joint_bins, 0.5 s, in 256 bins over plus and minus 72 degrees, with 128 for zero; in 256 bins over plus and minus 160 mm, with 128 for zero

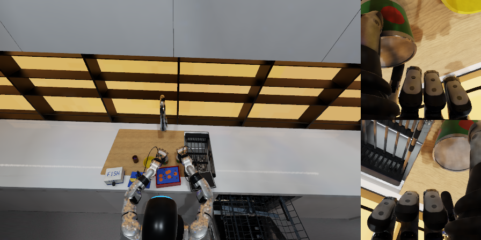R joints -67 -27 45 33 -45 11 35, 461 -65 77, 16 3 -99, -95 -26 -17, 65, tips -13 -55 143, -13 -138 145, 3 -82 91, 19 -84 92, 32 -91 85. L joints -64 27 -51 31 48 12 -32, 454 57 45, 14 -5 -99, 96 -25 15, 51, tips -6 71 140, -6 136 142, 6 89 85, 19 95 84, 32 100 78. Camera -66 -42 963, 71 -1 -71, 1 -100 3

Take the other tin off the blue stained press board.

128 128 128 128 128 128 128 217 128 128 128 128 128 128 128 128 128 128 128 128 128 128 128 128 128 128 127 128 128 128 114 128 128 128 128 128 128 128 128 128 128 128 128 128 128 128
